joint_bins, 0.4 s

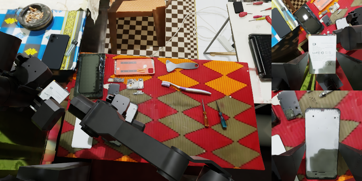R joints 62 129 102 -62 15 80, 248 53 32, 24 -10 -97, -32 -95 2, 69. L joints -14 79 83 -79 5 20, 259 231 218, 23 -14 -96, -57 -82 -1, 60. Camera 133 -14 677, 34 3 -94, 8 -100 0

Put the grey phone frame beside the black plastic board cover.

128 128 124 132 128 128 175 128 128 128 128 128 128 147
